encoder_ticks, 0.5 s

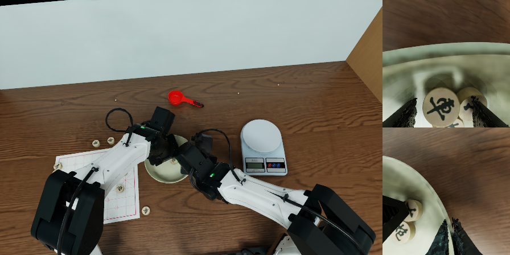R joints 44 90 47 -10 22 48, 321 -39 98, 66 10 -74, -13 -96 -25, 6. L joints -29 107 74 -40 4 -46, 351 44 70, 21 -19 -96, 26 -93 24, 39. Camera 23 -15 813, 50 -3 -87, -10 -99 -2
2550,3073,2582,1934,2298,2594,6,1716,3269,2886,1598,2094,1526,39

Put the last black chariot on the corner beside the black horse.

2550,3073,2582,1934,2298,2594,0,1717,3266,2881,1606,2088,1522,34
